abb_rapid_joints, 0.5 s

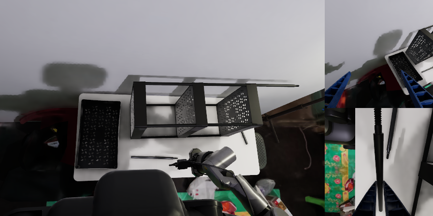R joints 16 -68 15 -122 127 -66 25, 180 -335 90, 3 11 -99, 99 11 4, 12. L joints 44 58 90 -121 -56 -80 -66, 243 420 545, 77 -30 -56, -37 -93 -2, 101. Camera 147 1 1196, 26 -18 -95, -3 -98 18
T_ROB_R: MoveAbsJ [15.6,-67.7,15.0,-122.5,126.7,-65.6,24.6], vmax, fine, tool0;
T_ROB_R: g_MoveTo 11.8;
T_ROB_L: MoveAbsJ [44.1,57.6,90.2,-121.4,-56.1,-80.3,-66.1], vmax, fine, tool0;
T_ROB_L: g_MoveTo 101.0;

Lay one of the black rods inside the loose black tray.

T_ROB_R: MoveAbsJ [5.5,-54.0,32.3,-134.3,143.9,-77.5,24.6], vmax, fine, tool0;
T_ROB_R: g_MoveTo 0.0;
